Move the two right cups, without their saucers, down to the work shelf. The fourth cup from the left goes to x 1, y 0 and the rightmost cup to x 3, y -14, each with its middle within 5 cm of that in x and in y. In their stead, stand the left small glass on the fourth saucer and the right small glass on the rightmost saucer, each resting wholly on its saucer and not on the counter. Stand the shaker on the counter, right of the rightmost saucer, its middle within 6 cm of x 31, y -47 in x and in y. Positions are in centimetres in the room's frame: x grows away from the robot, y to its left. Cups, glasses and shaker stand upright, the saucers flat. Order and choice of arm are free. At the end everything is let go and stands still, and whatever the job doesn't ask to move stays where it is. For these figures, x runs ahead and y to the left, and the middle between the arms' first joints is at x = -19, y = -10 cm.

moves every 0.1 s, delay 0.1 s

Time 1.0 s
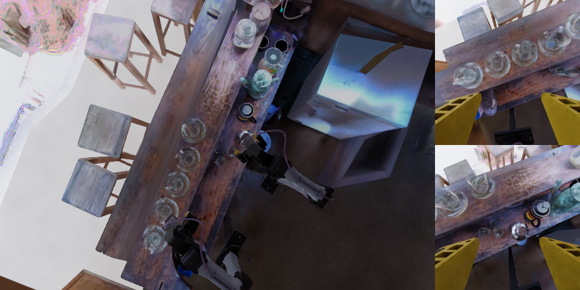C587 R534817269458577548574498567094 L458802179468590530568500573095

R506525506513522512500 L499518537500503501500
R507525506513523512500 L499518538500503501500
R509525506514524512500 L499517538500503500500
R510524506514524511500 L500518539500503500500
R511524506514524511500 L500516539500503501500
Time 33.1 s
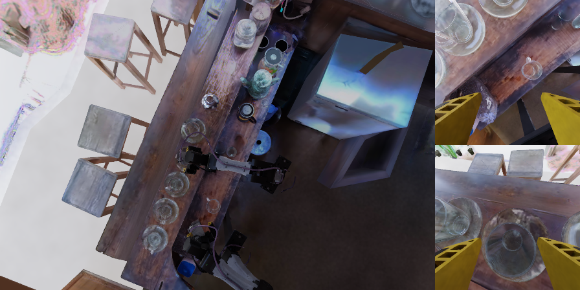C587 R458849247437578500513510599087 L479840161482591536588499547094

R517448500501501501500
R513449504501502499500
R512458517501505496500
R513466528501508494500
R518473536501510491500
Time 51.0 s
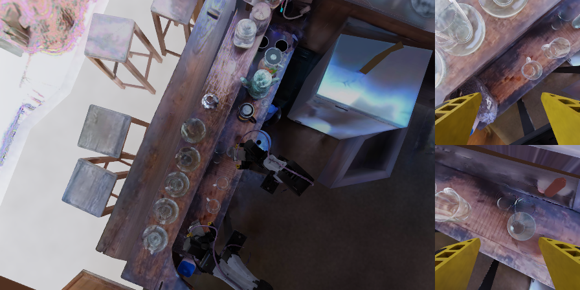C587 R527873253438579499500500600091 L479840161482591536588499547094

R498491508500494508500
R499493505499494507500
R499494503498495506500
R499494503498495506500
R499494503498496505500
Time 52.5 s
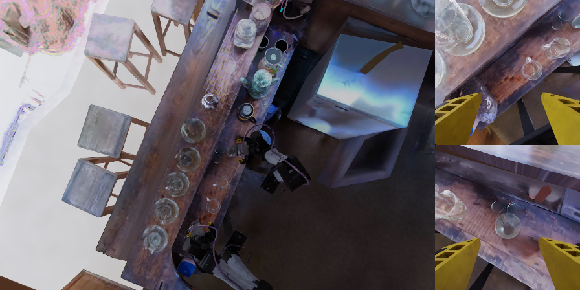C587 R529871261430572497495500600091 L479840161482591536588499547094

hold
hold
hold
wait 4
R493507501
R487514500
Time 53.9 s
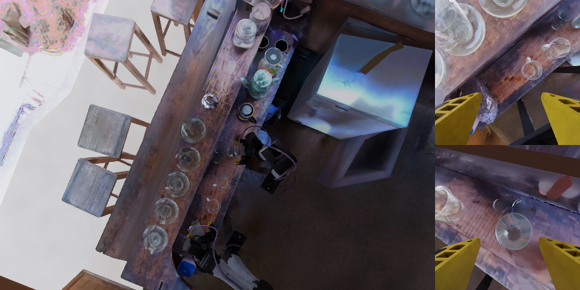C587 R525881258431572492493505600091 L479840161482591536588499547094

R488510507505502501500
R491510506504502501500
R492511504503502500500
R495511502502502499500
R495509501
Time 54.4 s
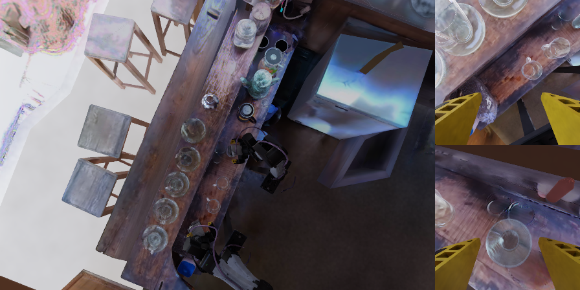C587 R521885260429571494494502600091 L479840161482591536588499547094

R497506501
R498506500
R500506499501502498494
R501507498500502498494
R502506498500502498488
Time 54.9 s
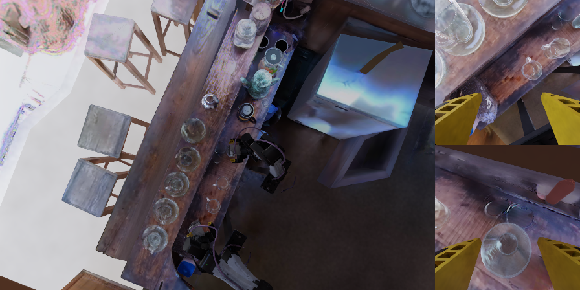C587 R519886260429570495494500600087 L479840161482591536588499547094

R502506498500501498489
R502505497500501498488
R502505497500501498488
R503505497500501498488
R503503498500501498488
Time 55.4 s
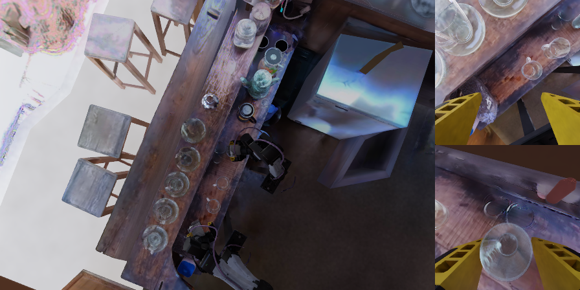C587 R519887260429570496495500600065 L479840161482591536588499547094

R503502498500501499488
R502501498500501499488
R502501498500500499488
R501501498499500499494
R501501498499500499494
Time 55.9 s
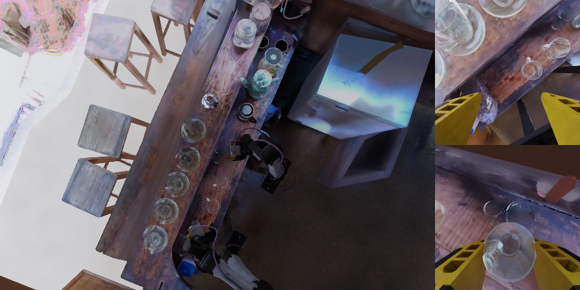C587 R519887260430571497496500600057 L479840161482591536588499547094

R501493499499500500494
R501485499499499500504
R501472499
R499461501
R499453500
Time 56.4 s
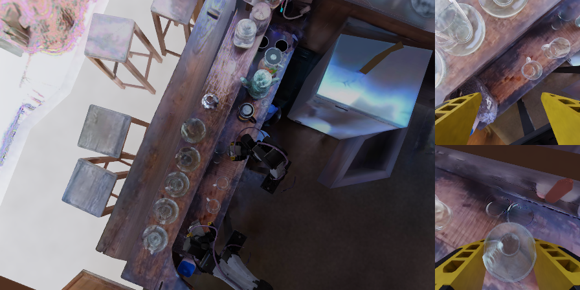C587 R520882260430571497496500600057 L479840161482591536588499547094

R502453497
R504452495497500498500
R503451496496500497500
R503449496496499497500
R503449496495499497500
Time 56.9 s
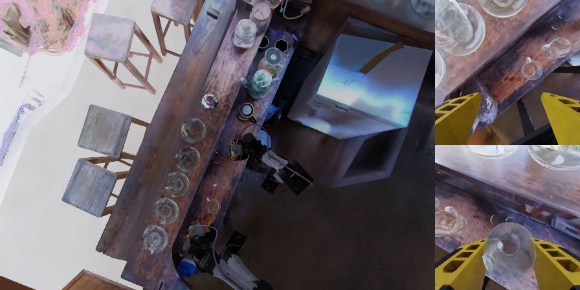C587 R519862261428569500496496600057 L479840161482591536588499547094

R504450495495499497500
R504451494496499497500
R504459494497499498500
R503465495
R502477496
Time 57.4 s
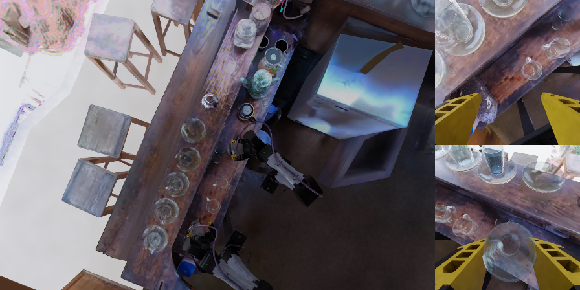C587 R519845261430571498496500600057 L479840161482591536588499547094

R500484498
R498486500
R496485503502499504500
R495483504503499504500
R494483505504499505500
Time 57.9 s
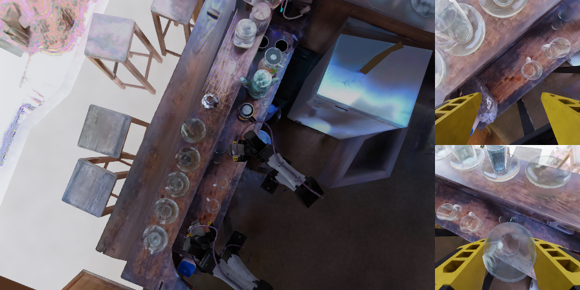C587 R521844259433574495496504600057 L479840161482591536588499547094

R494484504504499505500
R496489503503499504500
R497494501
R498497500
R498498500
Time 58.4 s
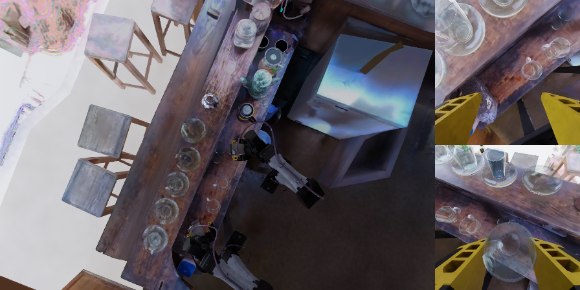C587 R520840260431572497496500600057 L479840161482591536588499547094

R499499500
hold
hold
hold
hold
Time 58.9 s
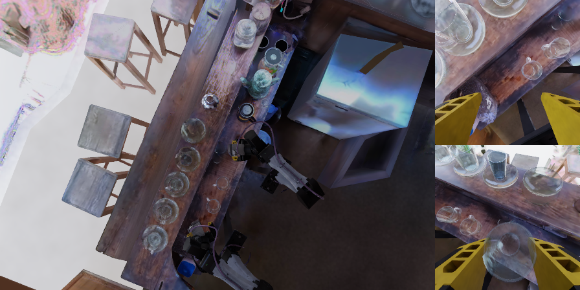C587 R520840260430571496495500600057 L479840161482591536588499547094

hold
hold
hold
R492500504499502500500
R485500508499504500500
R474500515499508499500
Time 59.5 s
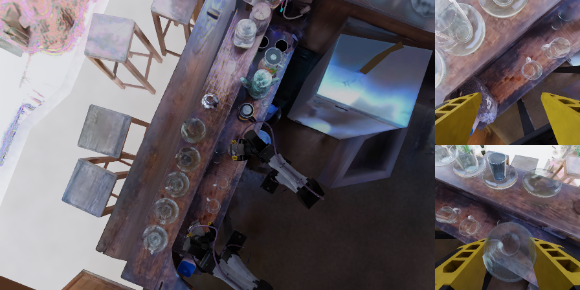C587 R519840260429571497495500600057 L479840161482591536588499547094

R466501520500511499500
R462501525501514499500
R461501529501516499500
R461500531501517499500
R461499532502518499500
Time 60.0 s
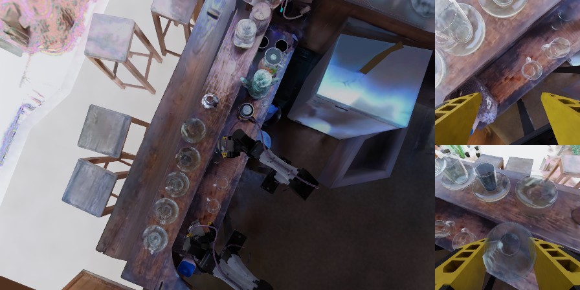C587 R505840265430571501503502600057 L479840161482591536588499547094

R461499531502518500500
R462500530502518500500
R462501530501518500500
R462501530501517499500
R462501530502517499500
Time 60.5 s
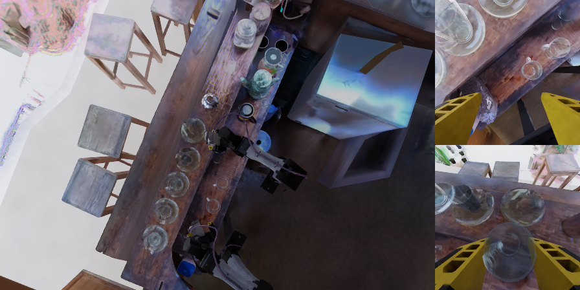C587 R489839275431571512518502598057 L479840161482591536588499547094

R463501529502517499500
R464503528502517499500
R464504528501517499500
R467508527501517499500
R472512524501516499500
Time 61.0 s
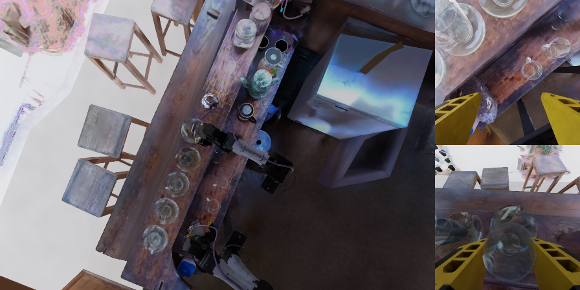C587 R473838284433571522532501595057 L479840161482591536588499547094

R482513518501513498500
R488517514501510498500
R492517511502509499500
R492518510502508499500
R494515508502506499500
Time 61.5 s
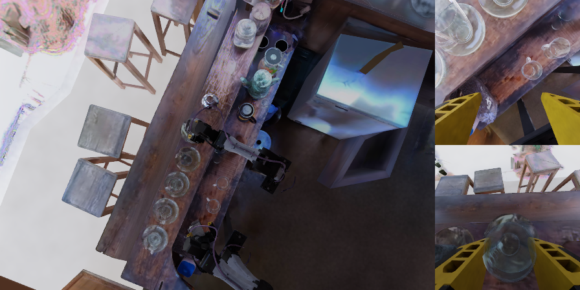C587 R467842288436572527541502591057 L479840161482591536588499547094

R495513507502505500500
R496510507503505500500
R496511507503505500500
R497513506502505499500
R498516505502504499500
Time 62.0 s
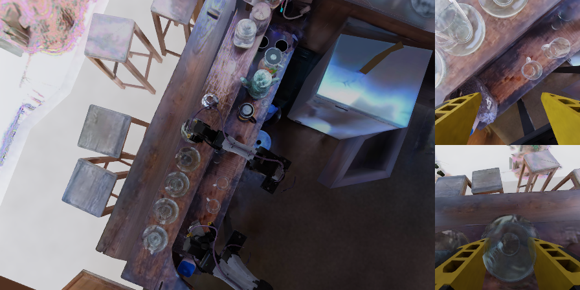C587 R465845289436571528542502591057 L479840161482591536588499547094

R499517504502504499500
R500514504502504499500
R501513503502504498500
R502514502501504498500
R503514502501504497500
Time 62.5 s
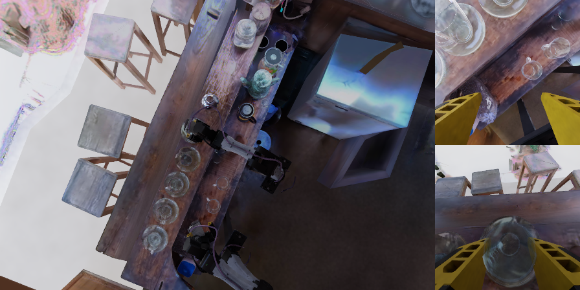C587 R464846290435570529542502591057 L479840161482591536588499547094

R503514502501504497500
R503515502501504497500
R503513501501503498500
R503510501
R503505501
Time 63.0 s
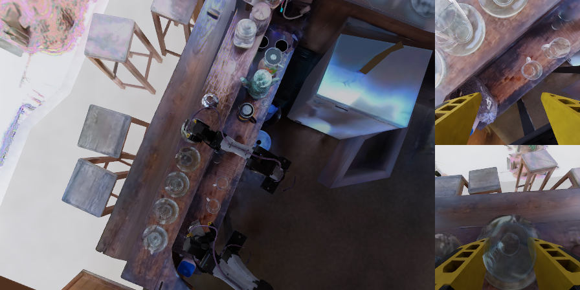C587 R465849290437571531545501590057 L479840161482591536588499547094

hold
hold
hold
hold
hold
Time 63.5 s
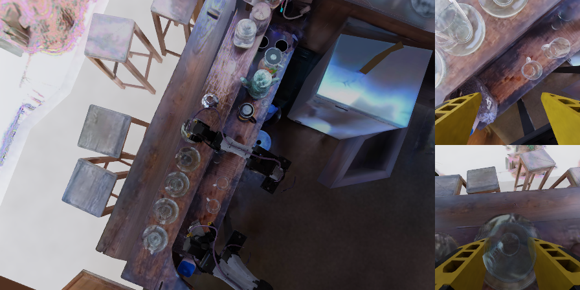C587 R465850290437571532546500589057 L479840161482591536588499547094

hold
hold
R500499499499500500532
R500499499499500500532
R500499499499500499519
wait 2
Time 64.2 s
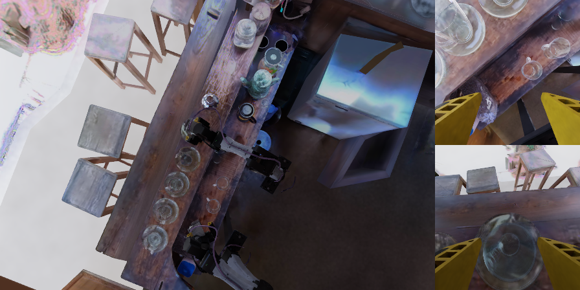C587 R465850290437571532546500589087 L479840161482591536588499547094

hold
R505490498
R509480496
R513467494
R516454492
R518452492502500503500
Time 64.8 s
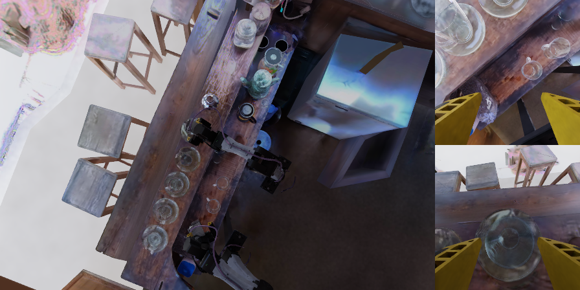C587 R468847289439573531546500589087 L479840161482591536588499547094

R519460491
R516480493
R513496495
R510505496499500497500
R508504497
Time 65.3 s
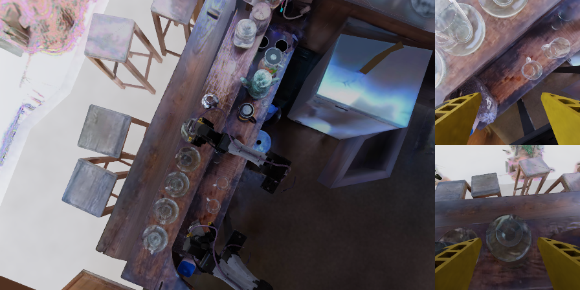C587 R471834287437570533546500589087 L479840161482591536588499547094

R507502498
R506500498
R505499499
R503496500
R501494501
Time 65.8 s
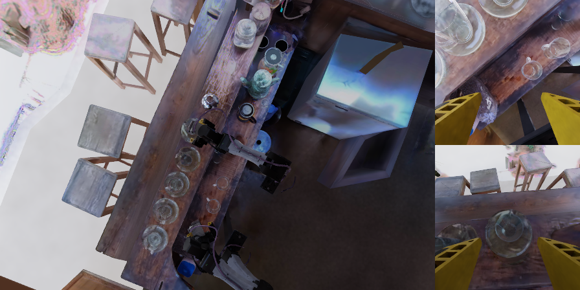C587 R472836286438572532546500589087 L479840161482591536588499547094

R500495501
hold
hold
hold
hold
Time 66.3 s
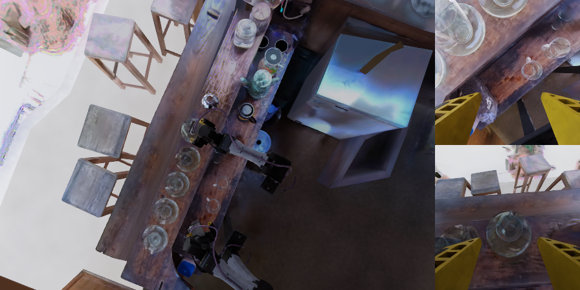C587 R472835286438571532546500589087 L479840161482591536588499547094

hold
hold
hold
hold
hold
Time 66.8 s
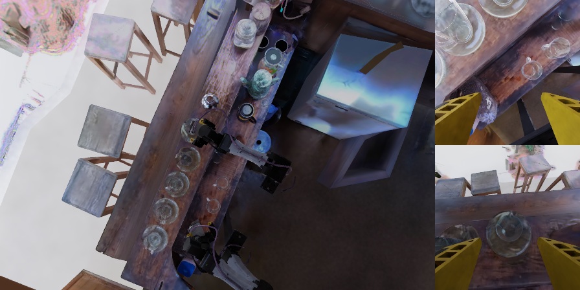C587 R472835286438571532546500589087 L479840161482591536588499547094

hold
hold
hold
hold
hold
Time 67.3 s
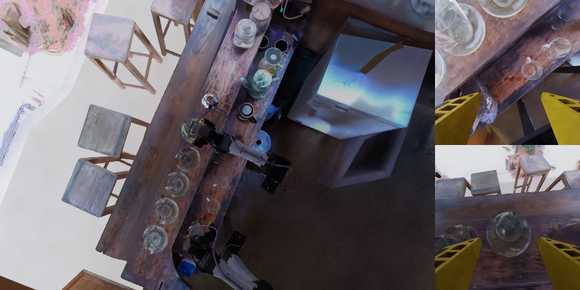C587 R472835286438571532546500589087 L479840161482591536588499547094

done
